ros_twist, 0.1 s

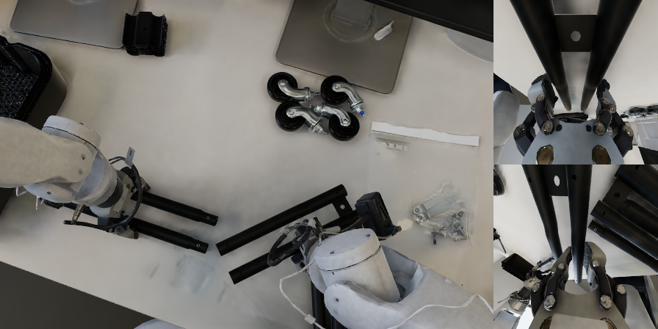R 369 -21 70, 22 27 -94, -58 -74 -35, 22. L 301 273 23, 2 -20 -98, 99 14 0, 78. Camera 221 12 898, 27 13 -96, 44 -90 0

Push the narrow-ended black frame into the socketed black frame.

right_twist: {linear: {x: 0.033, y: 0.069, z: 0.003}, angular: {x: -0.02, y: -0.03, z: -0.64}}
right_gripper: {position: 0.000}
left_twist: {linear: {x: -0.020, y: 0.061, z: 0.002}, angular: {x: -0.02, y: -0.02, z: 0.48}}
left_gripper: {position: 0.037}
